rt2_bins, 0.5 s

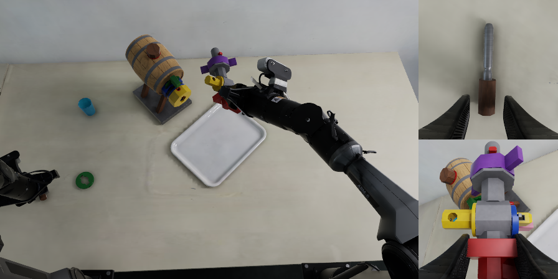R 406 -65 272, 65 58 -49, 15 -73 -66, 42. L 253 468 35, 15 10 -98, 51 -86 -1, 34. Camera 2 -4 857, 44 -1 -90, -3 -100 0

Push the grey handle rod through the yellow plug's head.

0 128 128 128 128 128 128 183 130 129 117 128 128 128 168
